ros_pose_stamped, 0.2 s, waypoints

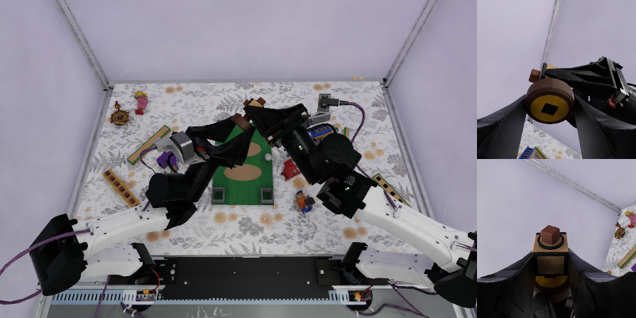R 251 -15 434, 82 52 23, 40 -25 -88, 31. L 228 14 419, 56 -50 66, -78 -58 23, 51. Camera -169 11 944, 51 1 -86, 1 -100 -1
right_pose: {position: {x: 0.2514, y: -0.0154, z: 0.4336}, orientation: {x: -0.597, y: 0.174, z: -0.518, w: 0.587}}
right_gripper: {position: 0.0310}
left_pose: {position: {x: 0.2277, y: 0.0137, z: 0.4191}, orientation: {x: 0.406, y: -0.085, z: 0.790, w: 0.451}}
left_gripper: {position: 0.0510}

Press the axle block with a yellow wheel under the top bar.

right_pose: {position: {x: 0.2515, y: -0.0153, z: 0.4336}, orientation: {x: -0.597, y: 0.174, z: -0.518, w: 0.587}}
right_gripper: {position: 0.0000}
left_pose: {position: {x: 0.2257, y: 0.0157, z: 0.4171}, orientation: {x: 0.406, y: -0.084, z: 0.790, w: 0.451}}
left_gripper: {position: 0.0106}
